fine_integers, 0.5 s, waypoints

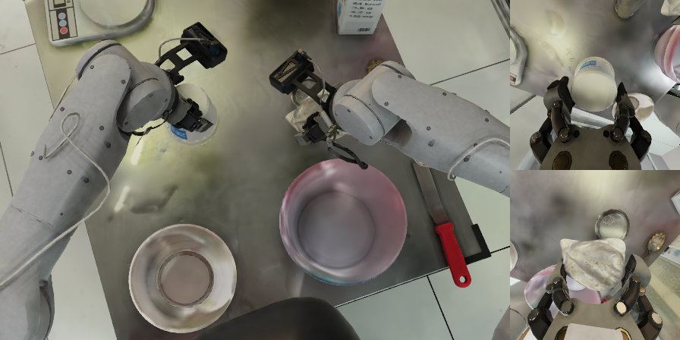R 485 -233 138, 30 14 -94, 44 -90 0, 103. L 554 -20 201, 15 -30 -94, -90 -43 0, 79. Camera 176 -8 1159, 24 -8 -97, -32 -95 0
48478,-23270,13834,-29468,-6862,-5105,10304,55415,-2025,20096,24776,-15602,4339,7897

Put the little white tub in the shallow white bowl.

35344,-21671,15951,-25505,-14524,-4432,8796,51161,650,20560,20940,-11570,5978,3833
